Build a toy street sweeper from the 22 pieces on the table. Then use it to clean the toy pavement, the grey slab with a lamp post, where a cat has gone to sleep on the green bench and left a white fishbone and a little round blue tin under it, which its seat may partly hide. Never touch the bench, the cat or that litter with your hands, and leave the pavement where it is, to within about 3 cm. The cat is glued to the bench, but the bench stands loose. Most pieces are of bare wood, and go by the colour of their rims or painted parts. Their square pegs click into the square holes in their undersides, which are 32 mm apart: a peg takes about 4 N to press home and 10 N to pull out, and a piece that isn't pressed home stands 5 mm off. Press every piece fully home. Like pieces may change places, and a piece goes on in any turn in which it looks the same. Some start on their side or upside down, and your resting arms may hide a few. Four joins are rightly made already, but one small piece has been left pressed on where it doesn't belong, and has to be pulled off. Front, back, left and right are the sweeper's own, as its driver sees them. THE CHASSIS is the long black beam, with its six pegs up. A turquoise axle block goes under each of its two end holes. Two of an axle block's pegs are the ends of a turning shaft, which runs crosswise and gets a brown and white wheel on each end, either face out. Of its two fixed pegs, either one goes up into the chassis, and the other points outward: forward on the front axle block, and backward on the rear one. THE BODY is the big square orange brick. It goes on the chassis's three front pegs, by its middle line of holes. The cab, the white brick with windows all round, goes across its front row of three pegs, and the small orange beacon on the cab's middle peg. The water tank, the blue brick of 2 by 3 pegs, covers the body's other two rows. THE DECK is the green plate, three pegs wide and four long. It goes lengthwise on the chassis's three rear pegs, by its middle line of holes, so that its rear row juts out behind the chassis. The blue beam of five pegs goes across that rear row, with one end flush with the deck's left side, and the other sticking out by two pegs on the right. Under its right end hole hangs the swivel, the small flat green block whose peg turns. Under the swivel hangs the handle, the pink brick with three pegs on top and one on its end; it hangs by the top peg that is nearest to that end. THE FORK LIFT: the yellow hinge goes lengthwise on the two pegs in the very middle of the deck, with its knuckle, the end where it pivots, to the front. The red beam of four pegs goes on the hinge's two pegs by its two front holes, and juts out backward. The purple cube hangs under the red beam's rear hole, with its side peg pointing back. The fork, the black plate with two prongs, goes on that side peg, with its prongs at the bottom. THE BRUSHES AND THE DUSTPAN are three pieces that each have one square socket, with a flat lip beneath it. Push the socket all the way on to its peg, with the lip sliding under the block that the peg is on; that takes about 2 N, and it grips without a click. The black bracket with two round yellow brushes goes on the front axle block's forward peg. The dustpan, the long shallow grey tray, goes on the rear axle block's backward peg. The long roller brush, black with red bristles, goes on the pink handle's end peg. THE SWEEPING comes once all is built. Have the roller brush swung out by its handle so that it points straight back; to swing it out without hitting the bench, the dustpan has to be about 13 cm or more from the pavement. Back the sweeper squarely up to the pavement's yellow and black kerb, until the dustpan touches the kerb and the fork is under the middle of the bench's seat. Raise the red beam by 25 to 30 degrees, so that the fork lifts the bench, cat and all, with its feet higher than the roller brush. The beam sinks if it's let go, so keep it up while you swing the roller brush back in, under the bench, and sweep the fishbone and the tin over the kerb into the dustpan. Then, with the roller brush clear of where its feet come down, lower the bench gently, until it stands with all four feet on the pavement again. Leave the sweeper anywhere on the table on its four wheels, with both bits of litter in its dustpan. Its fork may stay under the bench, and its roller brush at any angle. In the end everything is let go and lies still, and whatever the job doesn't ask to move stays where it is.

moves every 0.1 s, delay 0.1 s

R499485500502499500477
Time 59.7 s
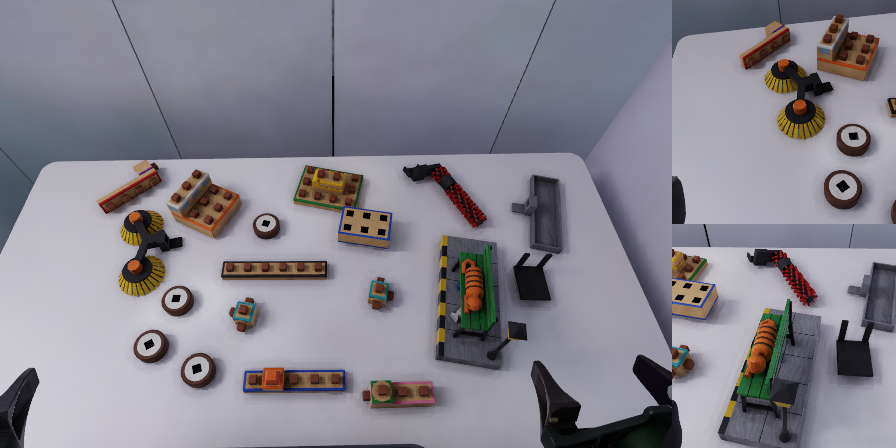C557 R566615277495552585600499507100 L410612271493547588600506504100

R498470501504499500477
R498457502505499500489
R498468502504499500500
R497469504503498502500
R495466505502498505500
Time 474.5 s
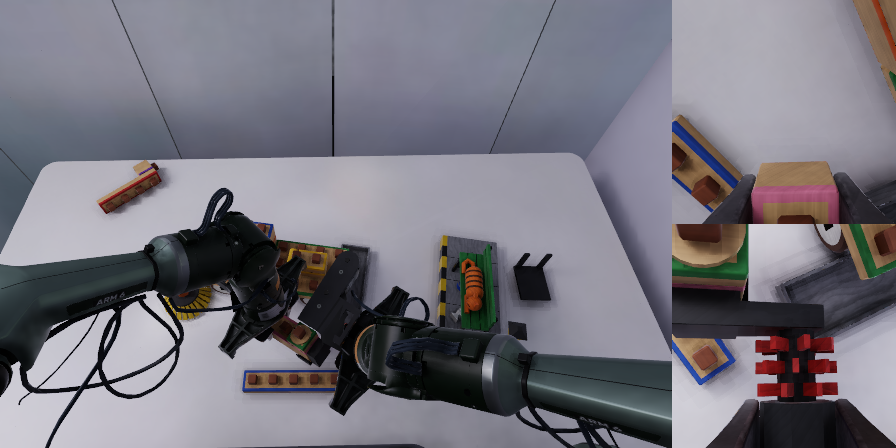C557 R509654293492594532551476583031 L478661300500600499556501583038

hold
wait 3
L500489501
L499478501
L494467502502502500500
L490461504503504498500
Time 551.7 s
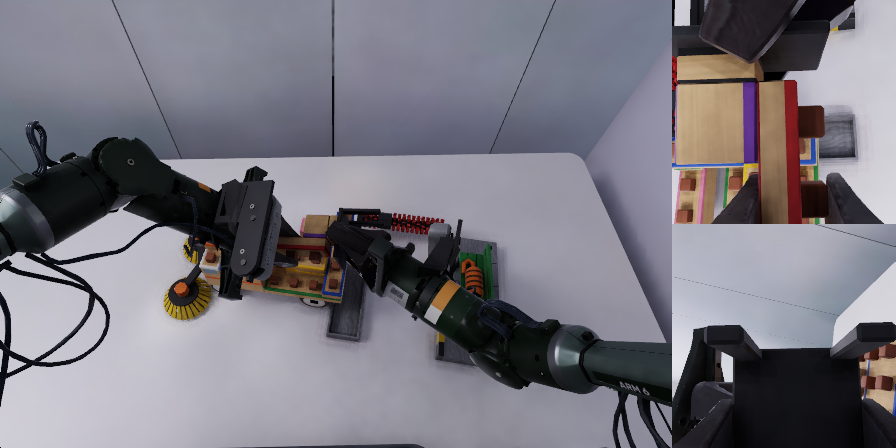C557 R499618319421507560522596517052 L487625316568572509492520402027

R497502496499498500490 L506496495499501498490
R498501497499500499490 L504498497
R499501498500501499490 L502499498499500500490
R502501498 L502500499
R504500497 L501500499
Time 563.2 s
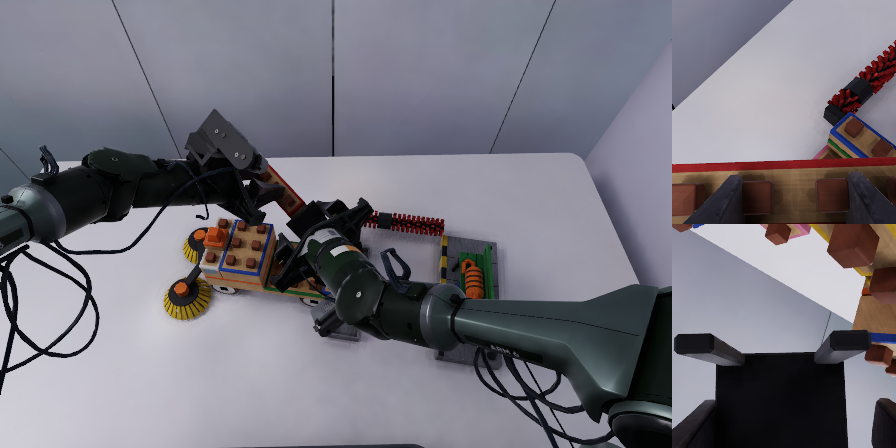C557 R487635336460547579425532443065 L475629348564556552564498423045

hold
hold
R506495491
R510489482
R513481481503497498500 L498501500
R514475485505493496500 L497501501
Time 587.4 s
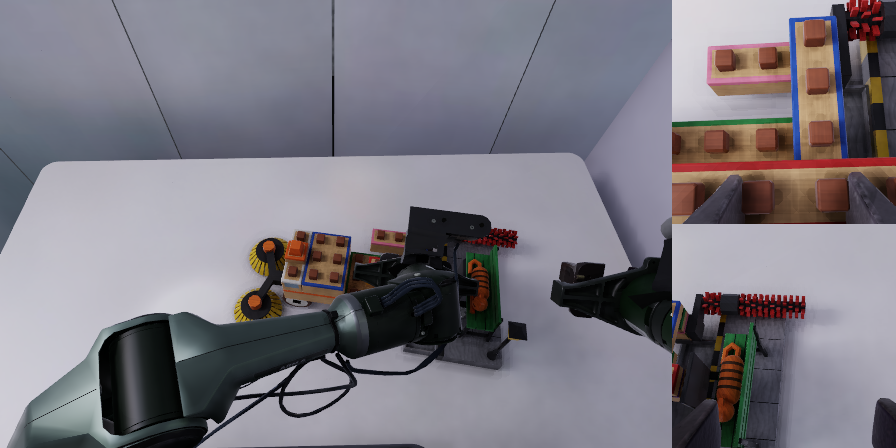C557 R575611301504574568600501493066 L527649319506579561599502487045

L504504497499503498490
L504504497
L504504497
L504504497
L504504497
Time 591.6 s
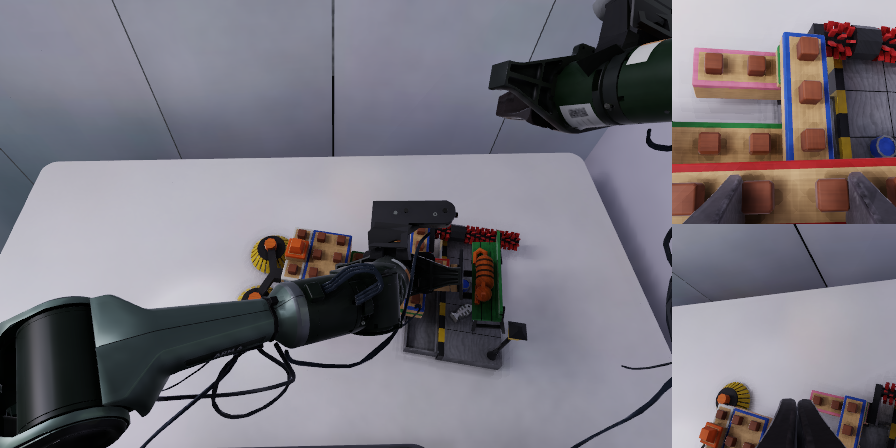C557 R543581336462570560591539512000 L526646319528576559596476486045

R474514530488503512500 L500489502499500490490
R476521527488502510500 L500490502499500491490
R477526524488502508500 L500490502499500491490
R478528522488501507500 L500489502499500491490
R483518515492501505500 L501490501499500492490
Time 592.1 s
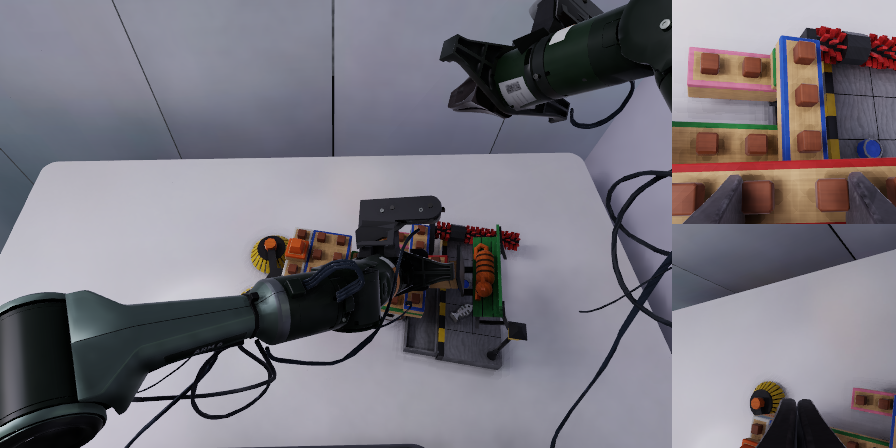C557 R533593348455576548586552498000 L525645320535574557593467486045

R485520512493501504500 L500490501499500492490
R484524511493501503500 L500490502499500492490
R482530514492500503500 L500489502499500491490
R486523510493500502500 L500490502499499493490
R488526507493500501500 L500490501499499492490
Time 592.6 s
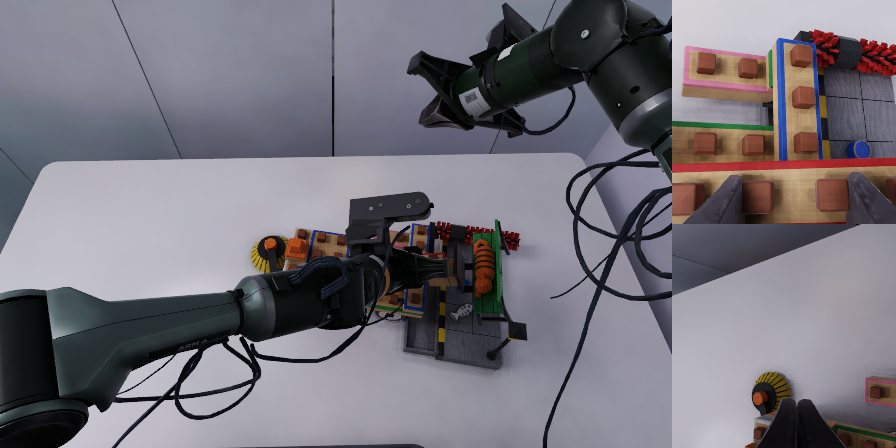C557 R528604352454580540585553491000 L525645320539573556591461486045

R487528504492499500500 L499489502499499492490
R486534504491499500500 L499489502499499491490
R489528502493499500500 L500489502499499492490
R491530499492499498500 L500490502500499494490
R491534496491498497500 L501490502500499495490
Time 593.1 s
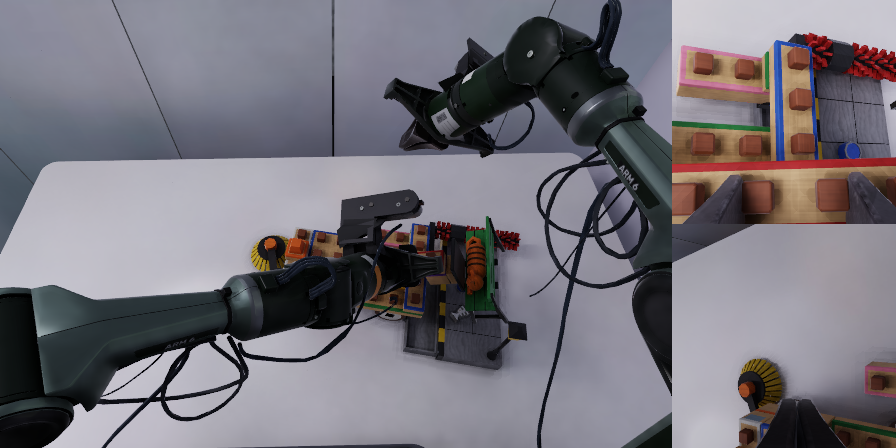C557 R524616354455584530585551486000 L524644320543571556589456487045

R491540494490497496500 L501490502500499496490
R494532495492498497500 L501491502500499496490
R495532493492497497500 L501491502500500496490
R495534490491497496500 L501492501500499497490
R494540487490496495500 L502492501
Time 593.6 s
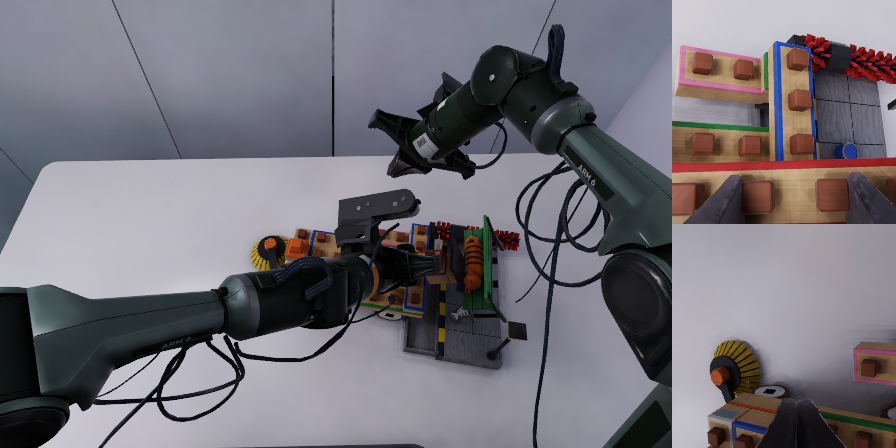C557 R521630351457589518587546482000 L524644320544570556588455487045

R496532489492496496500 L502492501
R497531487492496496500 L502493501
R498530485492496495500 L501493501
R498531484492495495500 L501493501
R499529485492495495500 L501494501
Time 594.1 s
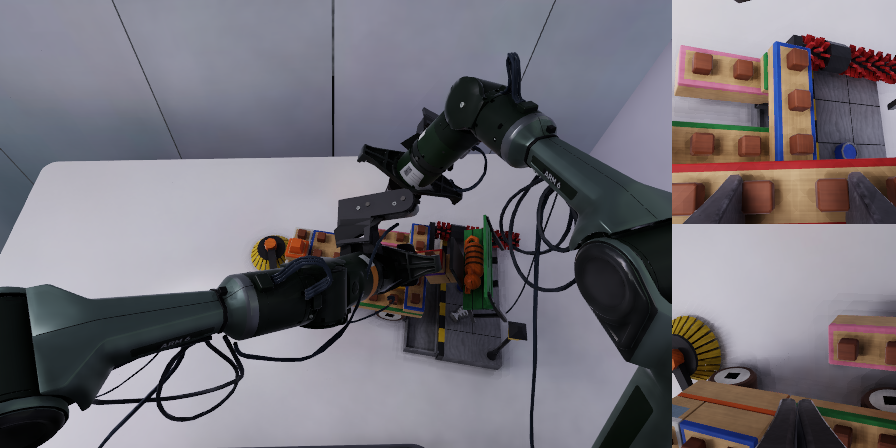C557 R520644346462592506591538481000 L524644320545570556588454487045

R499519490495496497500 L501494501
R500516492496497498500 L501494501
R500514492497497498500 L501494501
R500514493498497498500 L501495501
R500513494498497499500 L501495501
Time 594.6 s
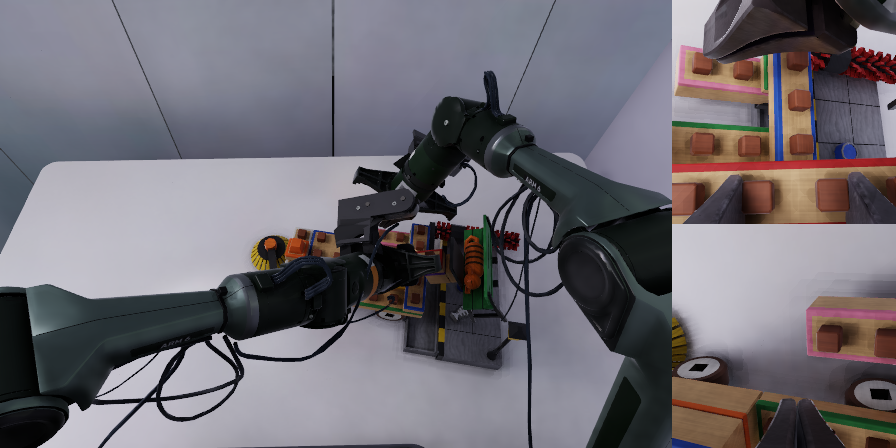C557 R519651342466594498592533481000 L524644320545570556588454487045

R500511495498497499500 L501495501
R500510495498497499500 L501495501
R500510496499497499500 L501496500
R500510495499497499500 L501496500
R500508496 L501497500
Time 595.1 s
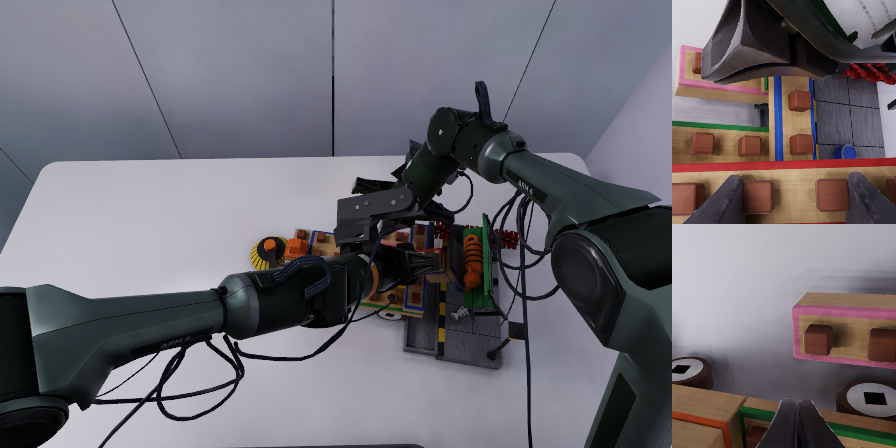C557 R520656340467594496593532482000 L524644320544570556588454488045

R500505497 L501497500
R500503497 L501497500
R500502497 L501497500
R500501497 L501497500
L501497500
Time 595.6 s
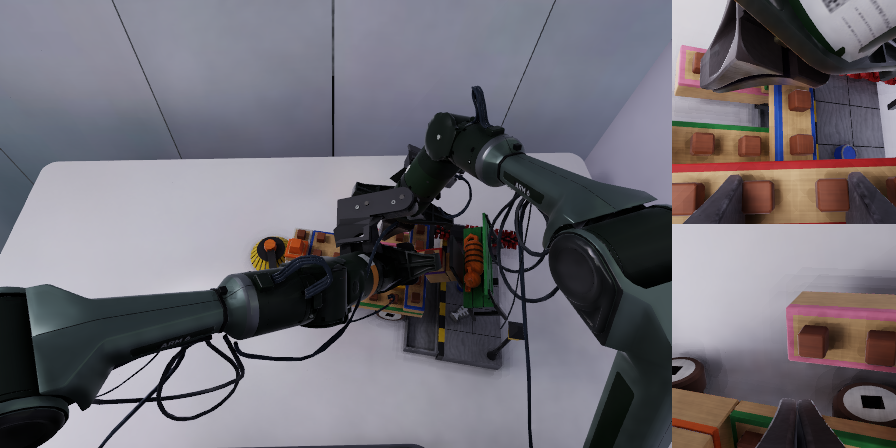C557 R520657340467594495593531483000 L524644320544570556588454488045

L501497500
L501498500
L501498500
L501498500
L501498500
L503500500501501503490
L504501499501501506490
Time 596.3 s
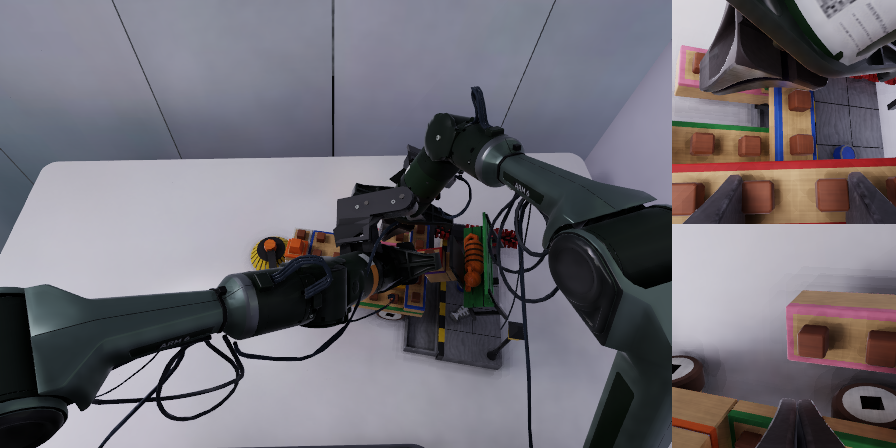C557 R520657340468594495594531484000 L524643320544570556588454489045

L503502500501501505490
L502506500501501504490
L501508500
L500509500
L500509500
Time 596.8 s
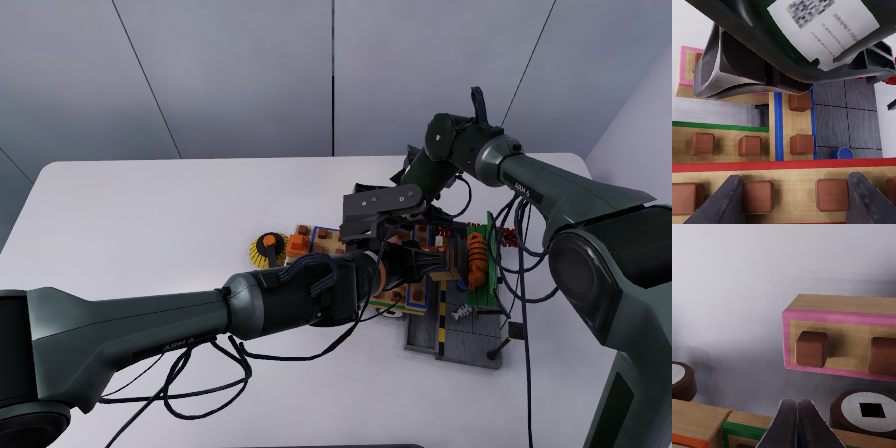C557 R520657340468594495594531484000 L525641320542571557589457488045

L501508500
L501507500
L501505500
L501502500
L502501499
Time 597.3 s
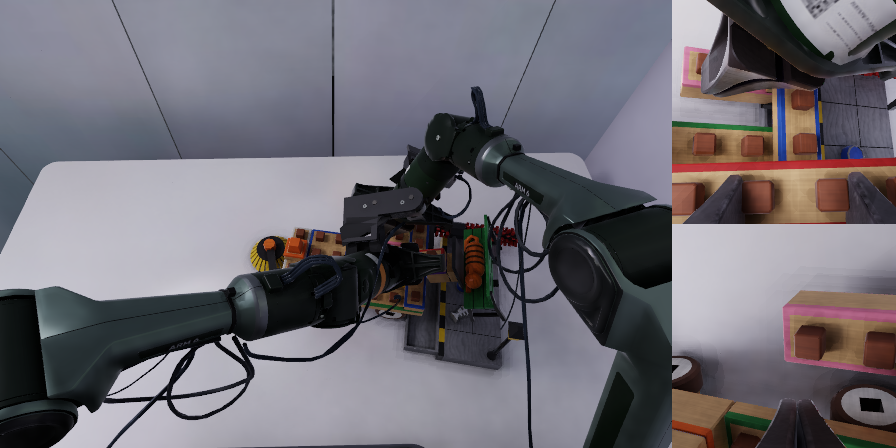C557 R520657340468594495594531484000 L524643320540572557590459488045

L502500499
L502500499
L501499499499501497490
L499498500499501495490
L499498500499501495490
L500497499499500496490
L500497499499500497490
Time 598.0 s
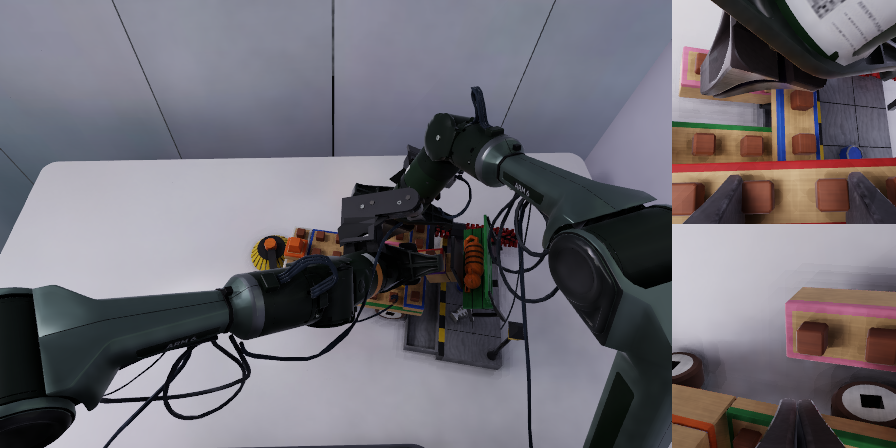C557 R520657340468594495594531484000 L524644320542571557589457487045

L500497499499500497490
L500497499499500497490
L500498499
L500498499
L500498499
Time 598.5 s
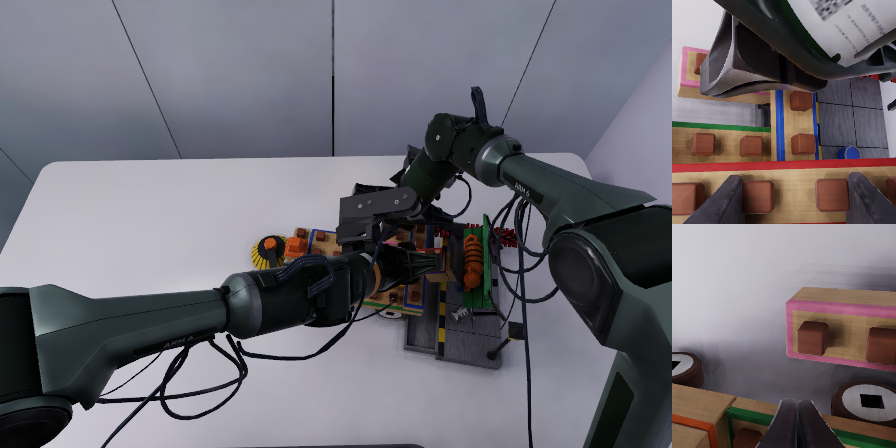C557 R520657340468594495594531484000 L524644320543570556589456487045

L501498499
L501499499
hold
L499498499499500497490
L497497499499500494490
L497497499499500495490
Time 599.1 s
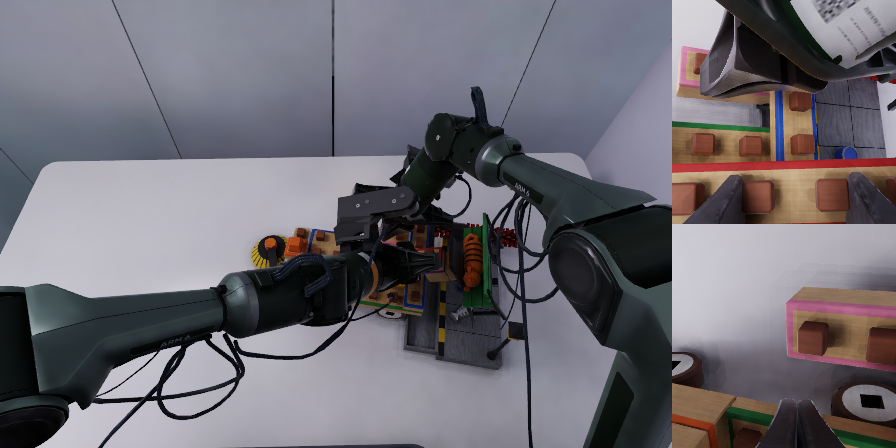C557 R520657340468594495594531484000 L524643320545570556588454487045

L498498499
hold
hold
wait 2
R501505496499498500500
R502509493499495499500
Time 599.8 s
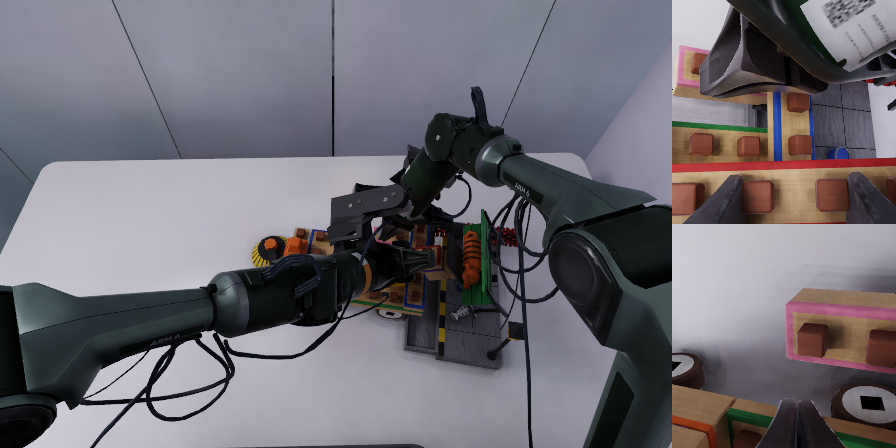C557 R520658339468594495594531484000 L523643320547568555586450488045

R503511491499494499500
R503511492499494499500
R502508495500496499500
R501508499
R500509501
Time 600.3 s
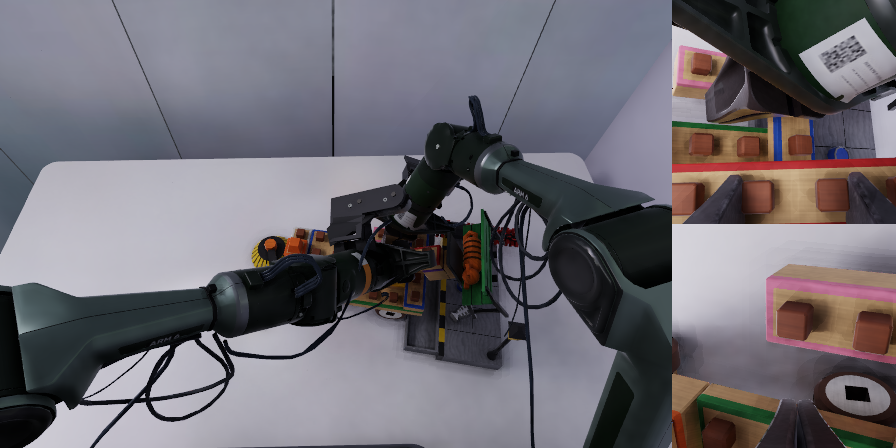C557 R521661335469595491595530489000 L523643320547568555586450488045

R500510503
R499508502
R499509502
R499509502
R499508502
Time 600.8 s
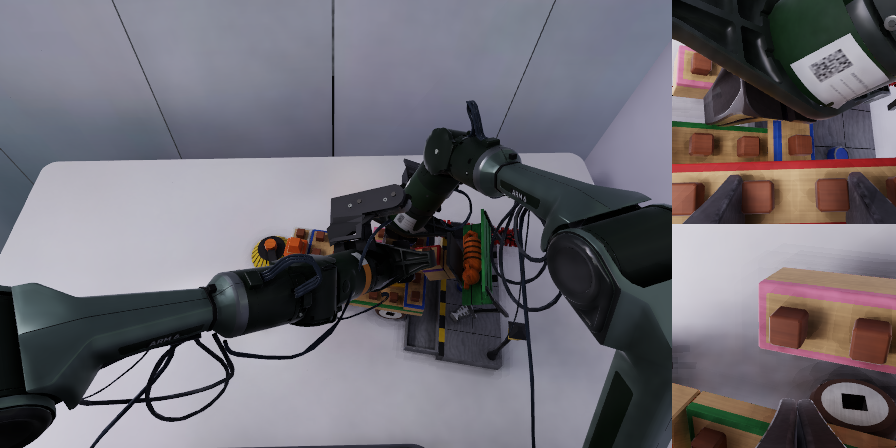C557 R521663336470595491595529490000 L523643320547568555586450488045

R499506502
R500505501
R500504501
R499504502
R499503502
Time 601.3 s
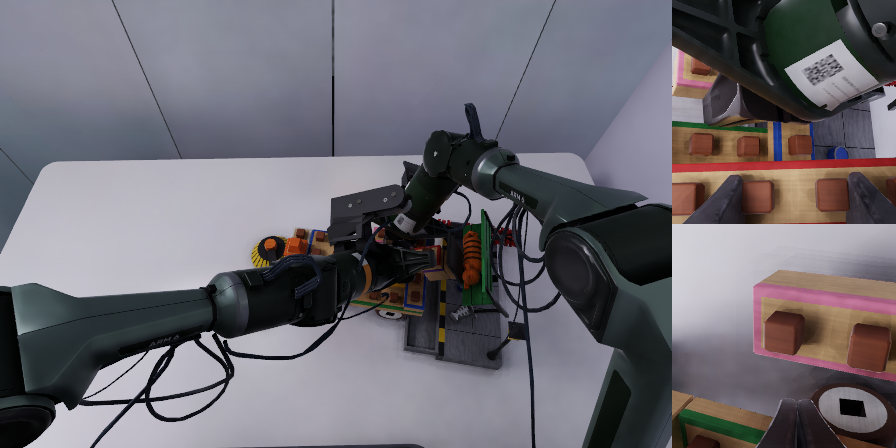C557 R521664335470595491595529490000 L523643320547568555586450488045

R500503502
R500501501
R499501501
hold
hold
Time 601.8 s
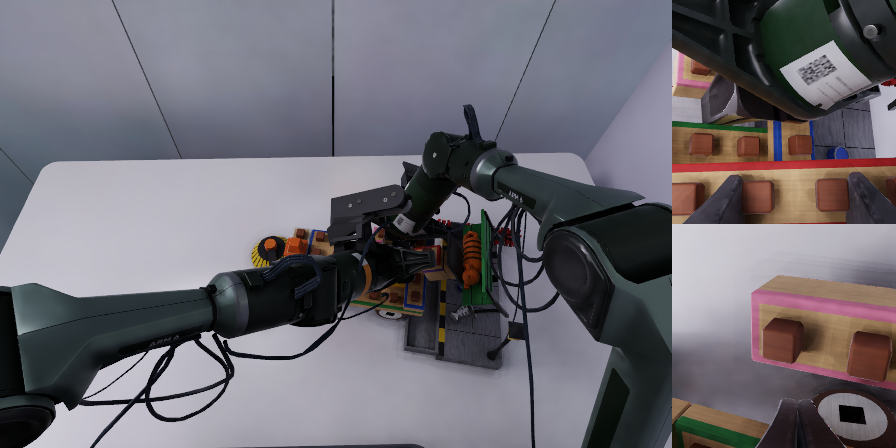C557 R521664336470595491595529491000 L523643320547568555586450488045

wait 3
R497498507500505501500
R495497514500509501500
R496497515500508500500
R498497513500506500500
R500498510500504500500
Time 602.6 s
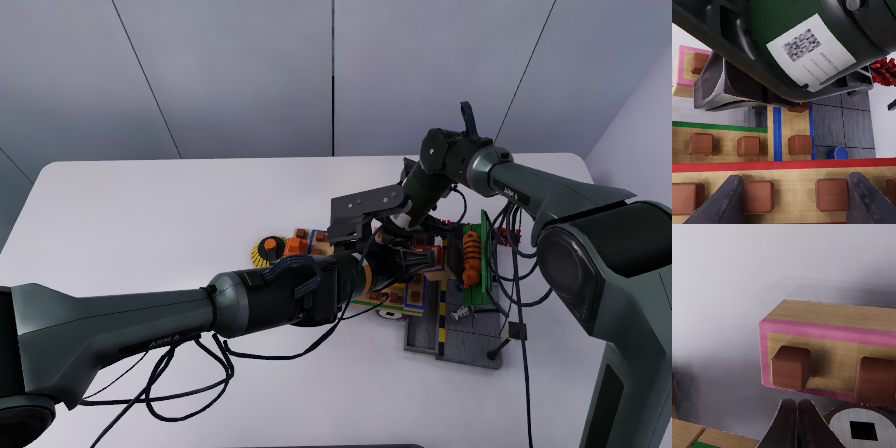C557 R520664339469595493594530485000 L523643320547568556586450488045

R501498509500505500500
R502499509500506500500
R502499510500507500500
R503498510500507500500
R503498511500507500500
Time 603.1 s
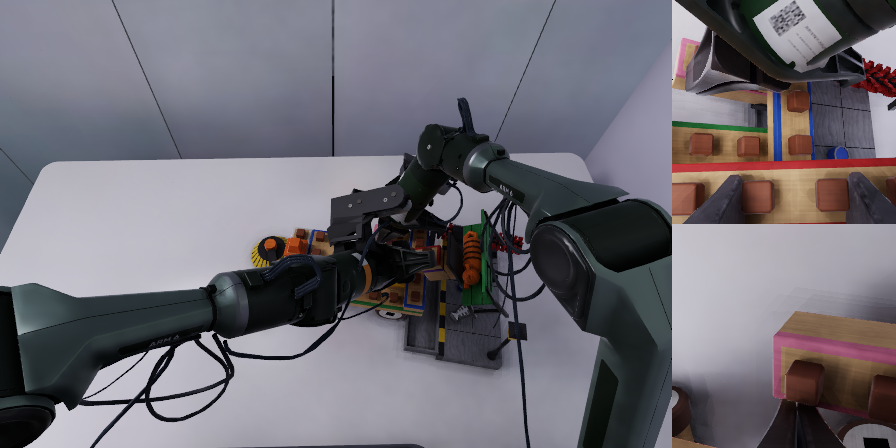C557 R519665342468595495593530480000 L523643320547568556586450488045

R504498512500507500500
R505498513500508500500
R507498512500508499500
R507498512500508499500
R508498512500507499500
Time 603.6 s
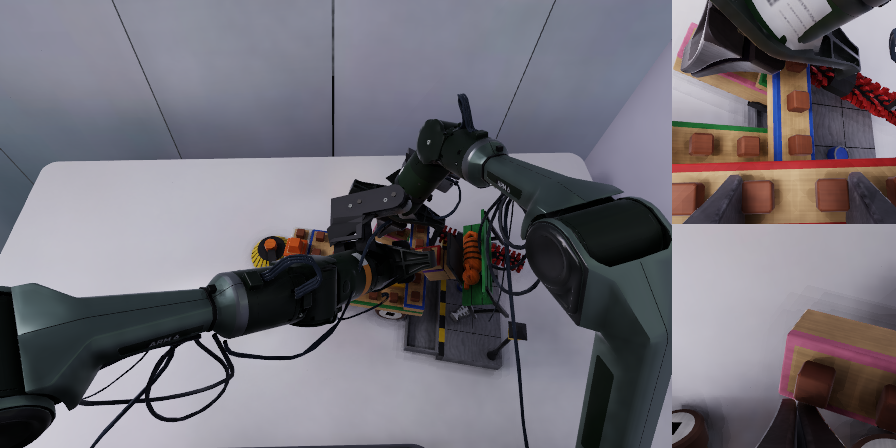C557 R519664346468595498591530472000 L523643320547568556586450488045

R509499511500507499500
R508499508500505499500
R506499505500503499500
R505499504
R505499503
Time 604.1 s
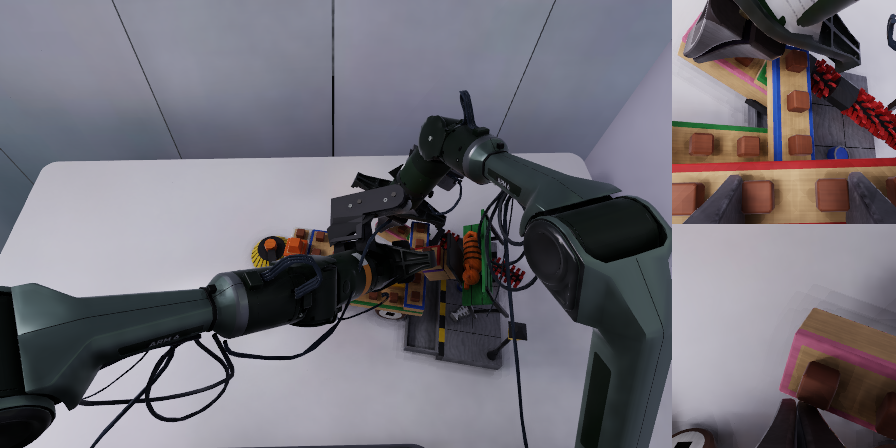C557 R520664349468595499589530466000 L523643320547568556586450488045

R505499503
R506499503
R505499502
R503499501
hold
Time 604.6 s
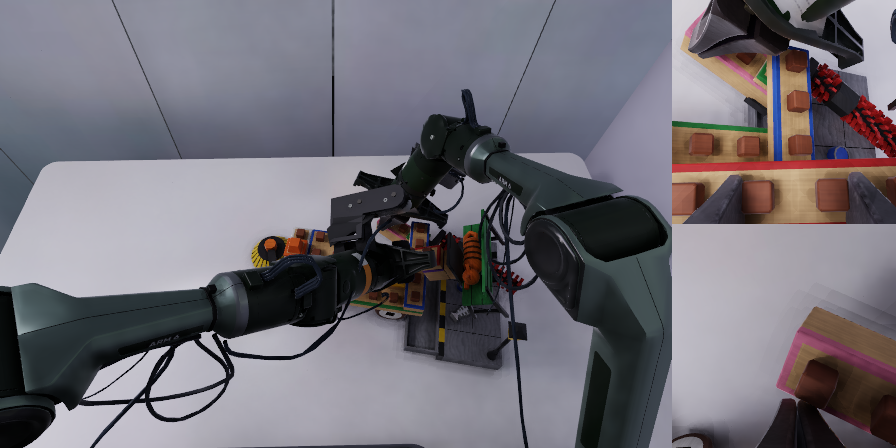C557 R521664350468595500589530466000 L523643320547568556586450488045

hold
hold
hold
R502500502500502500500
R503499504500504500500
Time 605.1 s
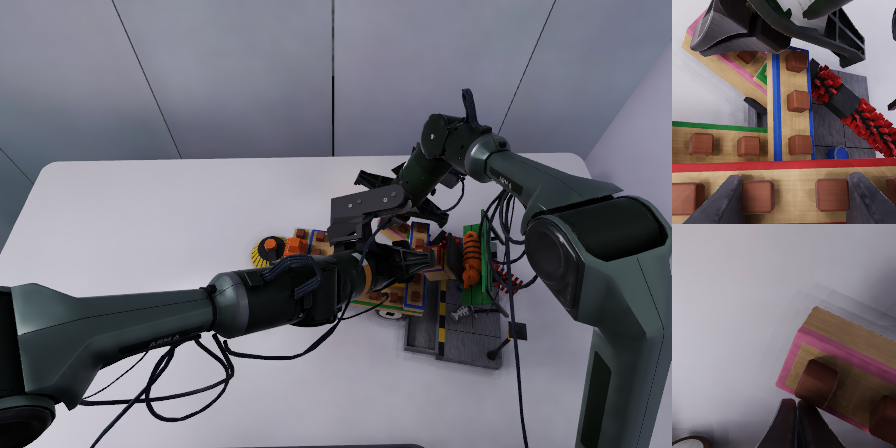C557 R521664350468595501589530465000 L523643320547568556586450488045

R505499506500505500500
R505500506500505499500
R505501506500505499500
R505501506500505500500
R506501506500505500500
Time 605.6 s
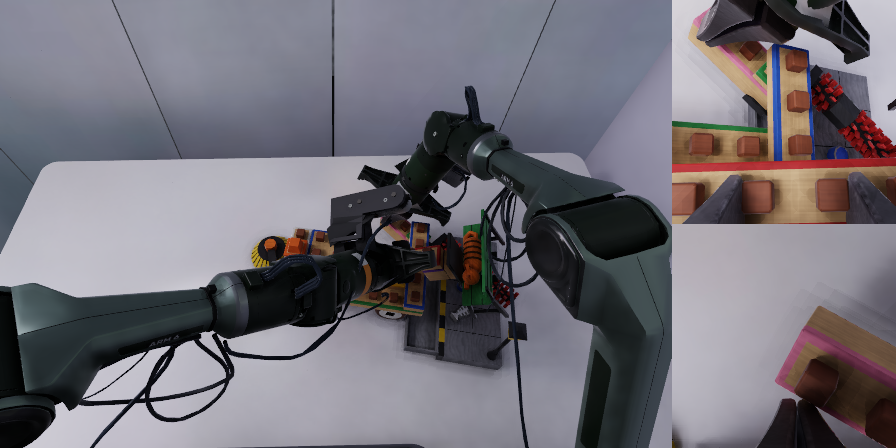C557 R523664352469595502587529460000 L523643320547568556586450488045

R506501506500505500500
R506501506500505500500
R506501506500505500500
R507500507501505500500
R507500507501506500500
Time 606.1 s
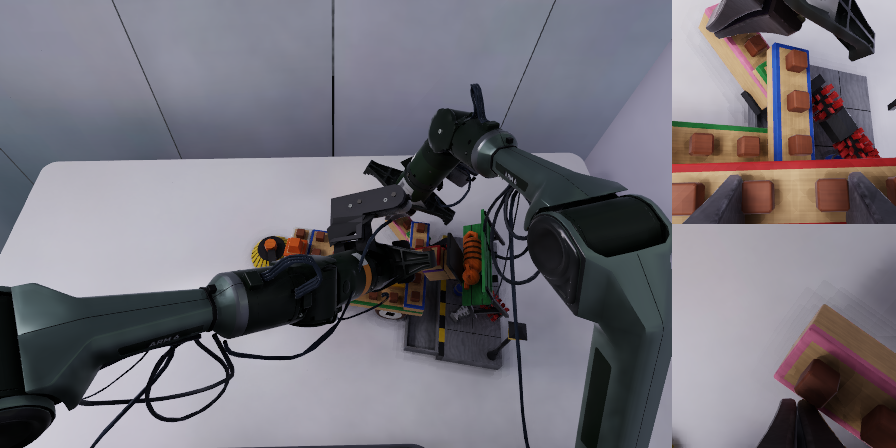C557 R525664354469595504584529454000 L523643320547568556586450488045

R507501506501506500500
R507500507501506500500
R508500507501505500500
R508500507501505500500
R508500507501505500500
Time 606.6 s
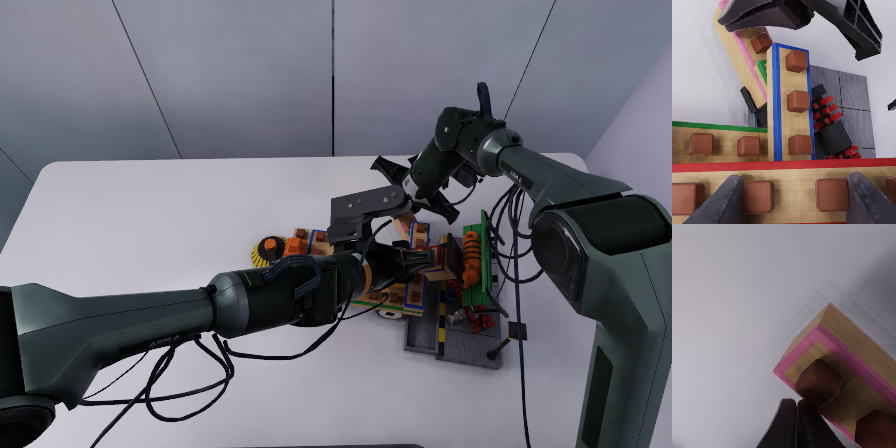C557 R528664356470595506580529448000 L523643320547568556586450488045

R508500506501506500500
R508501506502506500500
R509501506502506500500
R509501505502505500500
R510500503501505500500
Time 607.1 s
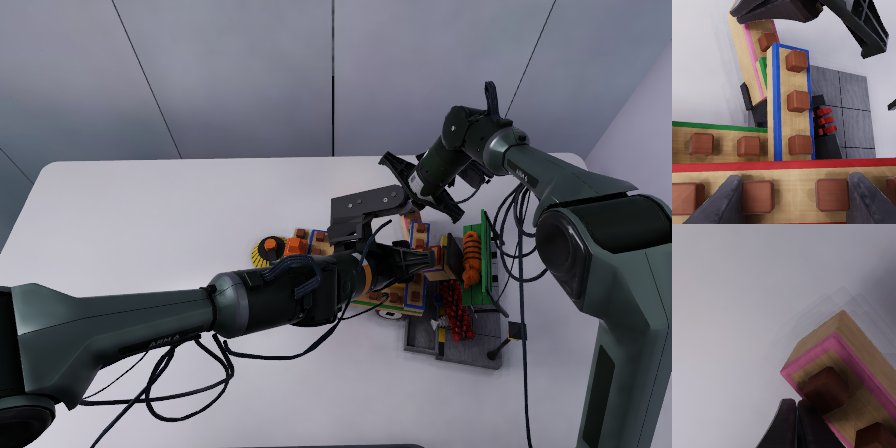C557 R531664358470595509576529442000 L523643320547568556586450488045

R510500502501505500500
R510499502501506500500
R510499502501506500500
R509498501501506500500
R507498501501504500500
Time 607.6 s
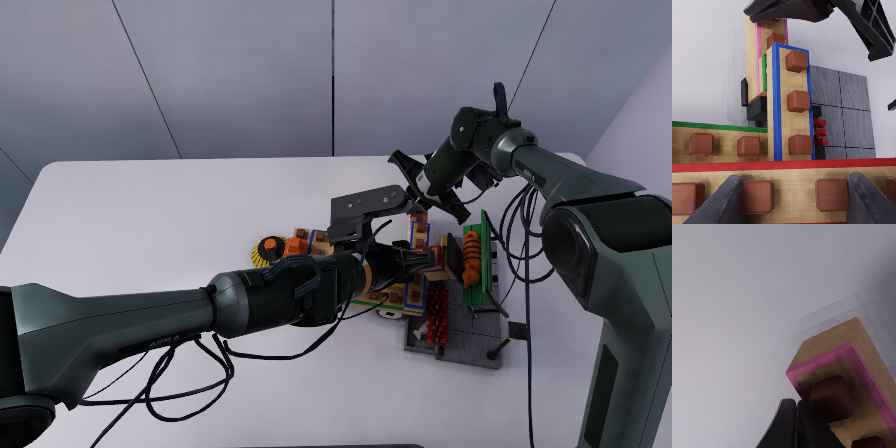C557 R534665359471595510572529437000 L523643320547568556586450488045

R504498501
R502498500
R501498500
R501498500
R500498500
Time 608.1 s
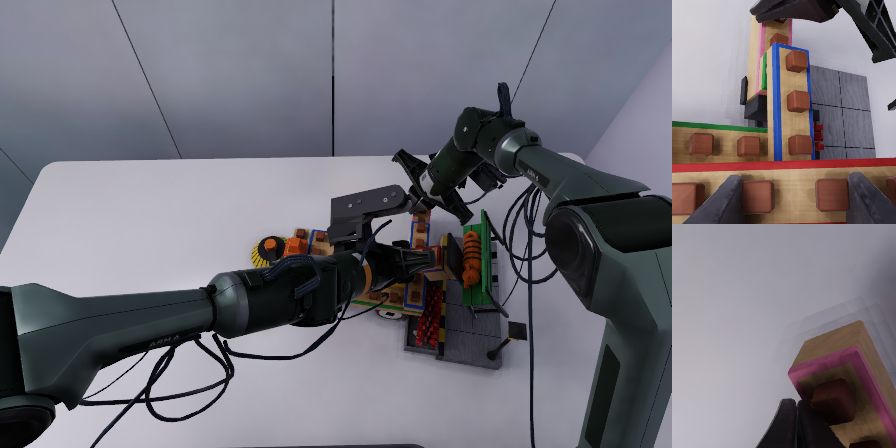C557 R535665359471595511570529435000 L523643320547568556586450488045

R500498500
hold
hold
hold
hold
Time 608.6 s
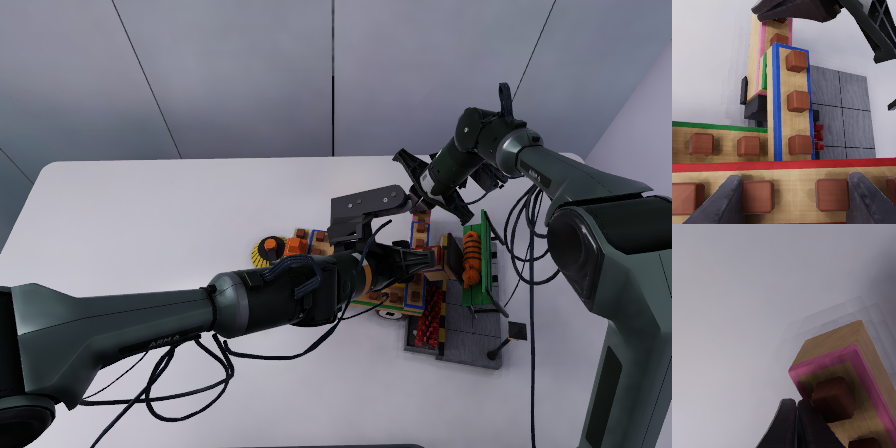C557 R535664359471595512570529435000 L523643320547568556586450488045

R497489501 L502501500500500503490
R495478501 L504502500501500506490
R497464503502500500500 L503502500501500505490
R499456504504499500500 L502504500501500504490
R499464503504498500500 L500505501
R501464502505498500540 L500505502
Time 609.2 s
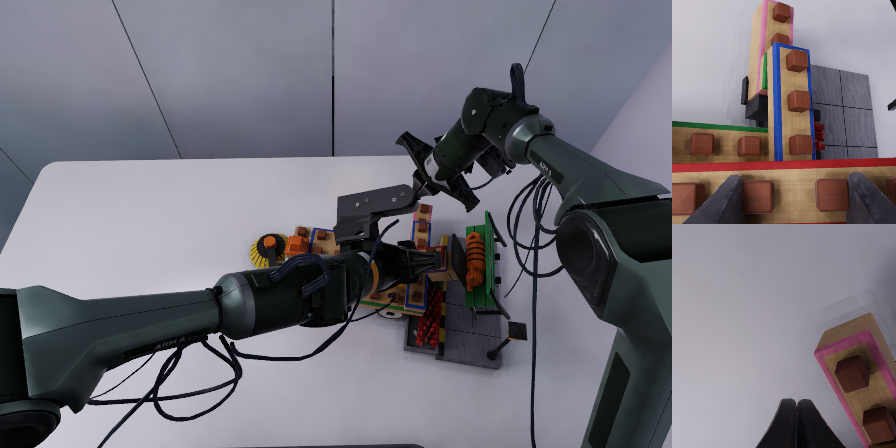C557 R536654361471595515570532435000 L524642320545570556588454488045

R504463502506498500540 L500505502
R506457503508498500540 L500505502
R504467503506498500529 L500504501
R506467501507497499515 L501503501500500502490
R508465498507496499505 L503502501501500503490
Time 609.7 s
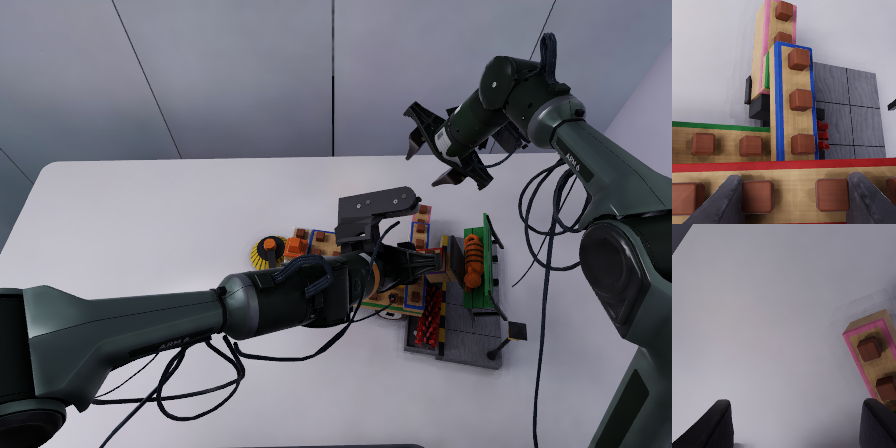C557 R537639363471593524570538439057 L524643320543570556589455488045

R510458497508496498500 L504502500501500505490
R508467498506497498500 L503502500501501504490
R509467497507497498500 L503502500501501504490
R510465495508496497500 L503502499501501504490
R512459493509495497500 L504503499501501505490
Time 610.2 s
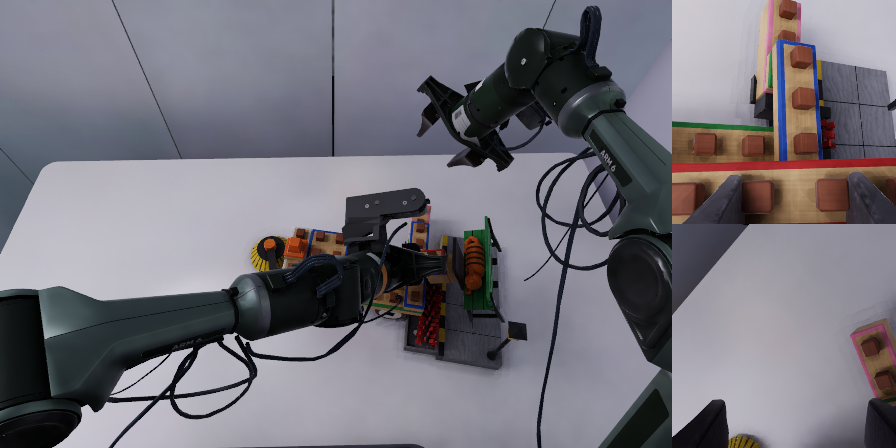C557 R540626362471590533572543445059 L524644320539572557591461488045

R509469494507496497500 L503502499501501504490
R510469493508496496500 L503502499501501504490
R511466492509496496500 L503503499501500505490
R514461490511496495500 L504504499501501506490
R510472492507497496500 L503503499501501504490
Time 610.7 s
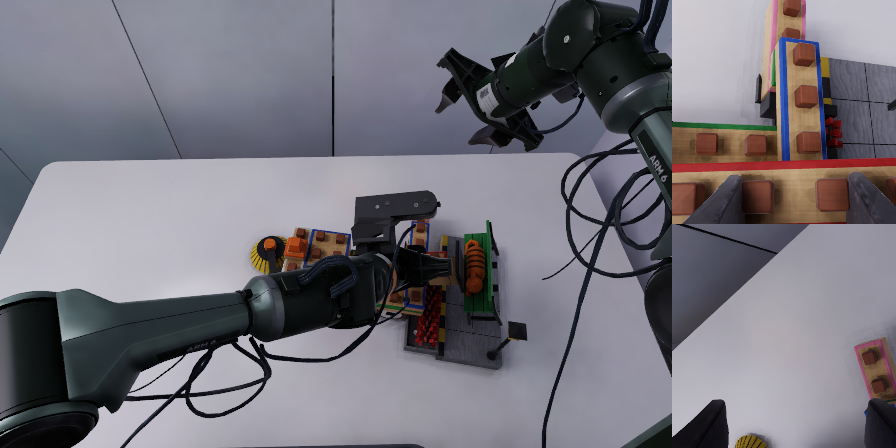C557 R545611361473586543575547454059 L525644320534574558593467487045

R511473489507497495500 L503504499501501504490
R512472486508496494500 L503504499501501505490
R515465483510495493500 L504504498501501506490
R511474487507496495500 L503504498501501505490
R512477485507496494500 L503504498501501505490
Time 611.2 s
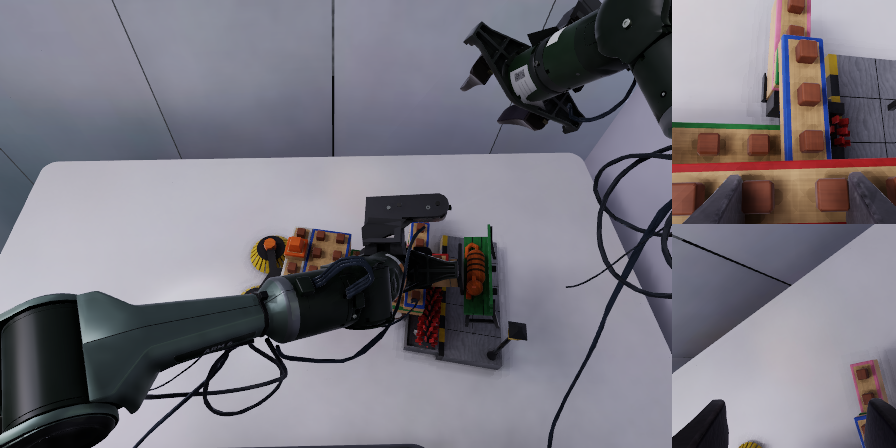C557 R550597356476581554579549463059 L526645320529576558595473487045

R513477481507496493500 L503505498501501505490
R516471477509496491500 L503506498501501506490
R512477483507497493500 L502505498501501505490
R512480480507497492500 L503505498501501505490
R514482476506496491500 L503505498501501505490
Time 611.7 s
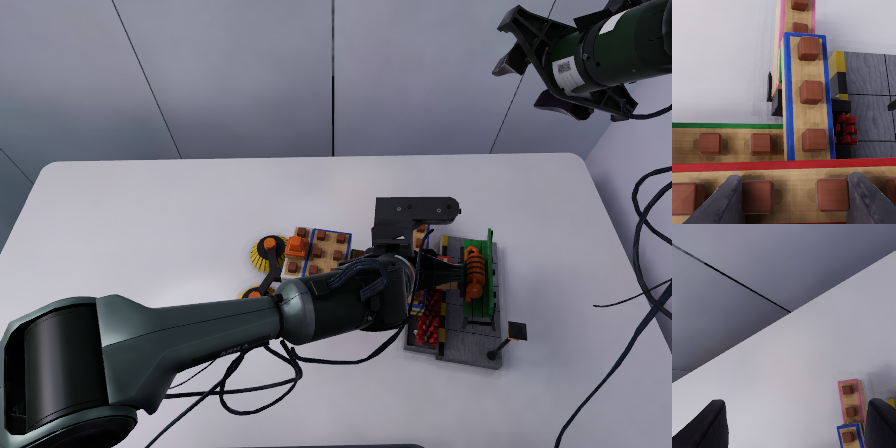C557 R555585350480575563584546471059 L526645320525577559597479487045

R516478471508496489500 L503506497501501506490
R512482479506497492500 L503506497501501505490
R512486476505497491500 L502506497501501504490
R514489472505496489500 L502505497501501504490
R517488465506496487500 L503505497501501504490
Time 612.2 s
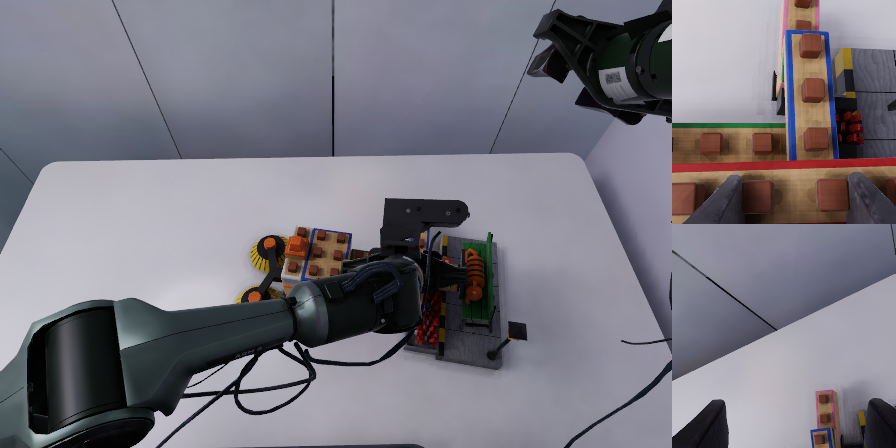C557 R561577340485570570589540479059 L526646320520578560598485487045

R512491475504497490500 L502505497501501503490
R512496473503497489500 L502505497501501503490
R513502469502496488500 L503505497501501504490
R516503462503496486500 L503506497501501504490
R511501473502497489500 L502505497501501503490
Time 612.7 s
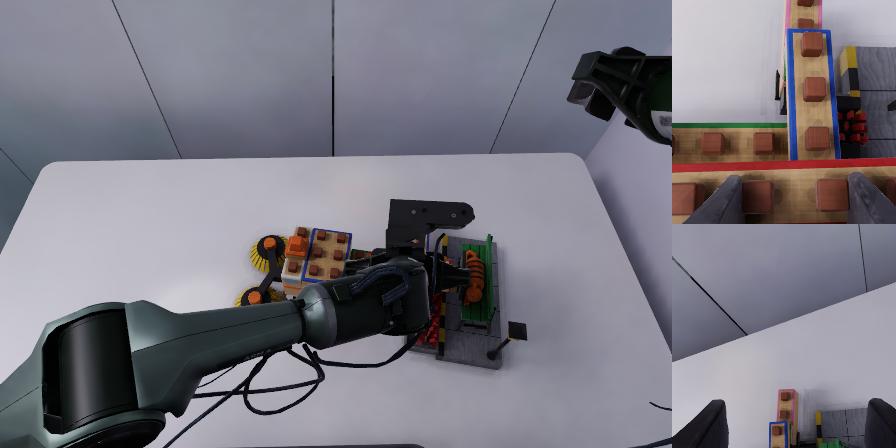C557 R567574327493566574595528485059 L527646320517578560598488487045

R510508474500497489500 L502506497501501503490
R510517472498497489500 L503506497501501503490
R511523466497496487500 L503506497501501504490
R508516476498497490500 L502506497501501503490
R507521479497497492500 L502506497501501503490
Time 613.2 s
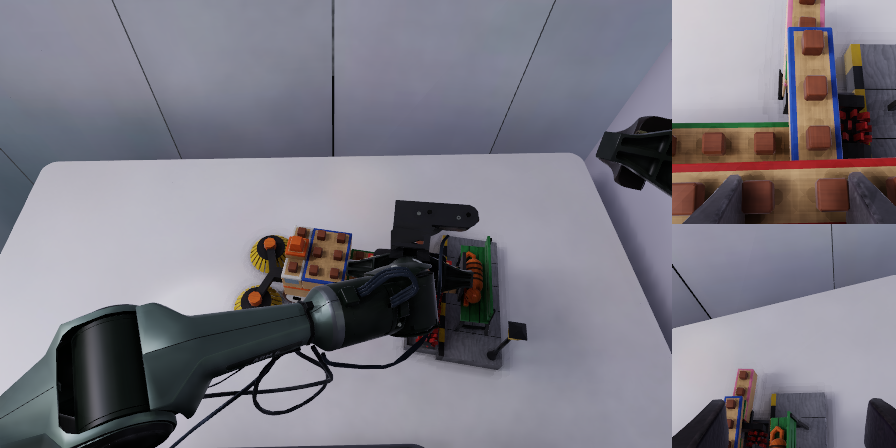C557 R572578314499566575598514488059 L527647320515578561599492487045

R506528479495497492500 L502507496500501503490
R506535476494496492500 L502507496500501504490
R503524484496497494500 L502507496500501503490
R501527489496497495500 L502507496501501503490
R499532491497497497500 L502508496501501503490
